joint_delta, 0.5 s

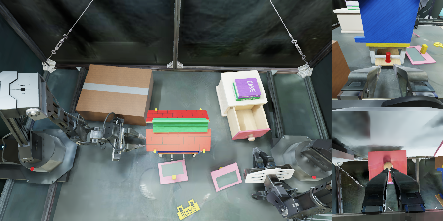R joints 47 7 59 -43 76 -17, 31 -297 66, 86 11 -51, -12 99 1, 0. L joints 19 22 71 16 -76 0, 58 115 44, 3 -96 -29, -100 -4 2, 22. Camera -154 8 792, 42 3 -91, 3 -100 -1

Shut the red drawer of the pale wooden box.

R436500536440459507500 L500500500500500500501
